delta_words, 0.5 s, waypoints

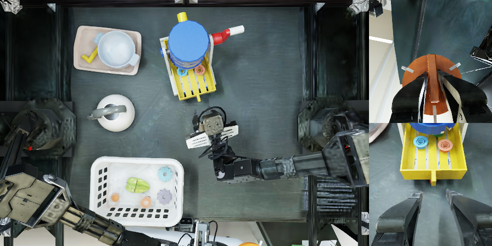R 64 780 46, -23 58 79, 96 1 27, 32. L 132 554 -301, 96 -29 2, 6 26 96, 12. Camera 870, 1 100 1, 100 -1 0

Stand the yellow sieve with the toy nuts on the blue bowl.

R left 9 down 28 away 36 tipright 1 close 1 L close 12
